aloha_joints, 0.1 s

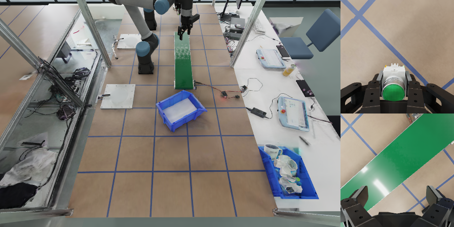R joints -204 -117 115 -90 -91 18, 336 -356 326, 2 -3 -100, -67 -74 1, 85. L joints -172 -92 138 -135 -90 -36, 334 532 77, -1 0 -100, 69 -72 0, 28. Camera 216 -1420 996, 0 50 -86, 100 -1 0
[-3.004, -1.611, 2.402, -2.352, -1.572, -0.624, 0.33, -3.566, -2.036, 2.006, -1.574, -1.583, 0.313, 1.00]

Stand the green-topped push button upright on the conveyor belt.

[-3.004, -1.650, 2.377, -2.294, -1.572, -0.625, 0.00, -3.566, -2.036, 2.006, -1.574, -1.583, 0.313, 1.00]
